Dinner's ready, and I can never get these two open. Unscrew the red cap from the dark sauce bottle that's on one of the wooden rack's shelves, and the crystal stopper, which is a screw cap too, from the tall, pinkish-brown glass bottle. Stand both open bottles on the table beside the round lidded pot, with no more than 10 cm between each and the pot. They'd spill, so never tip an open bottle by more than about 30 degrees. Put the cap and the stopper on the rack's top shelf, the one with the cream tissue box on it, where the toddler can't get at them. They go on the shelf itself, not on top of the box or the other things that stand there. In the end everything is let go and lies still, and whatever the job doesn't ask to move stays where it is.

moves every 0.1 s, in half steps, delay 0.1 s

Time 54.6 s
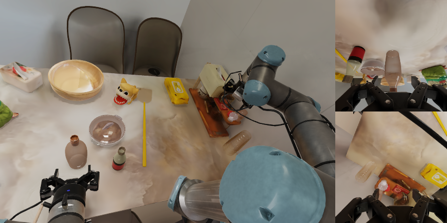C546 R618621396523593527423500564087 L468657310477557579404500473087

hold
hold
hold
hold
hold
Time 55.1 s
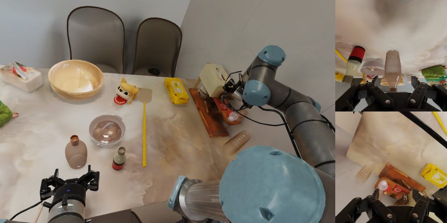C546 R618621396523593527423500564087 L468657310477557579404500473087

done
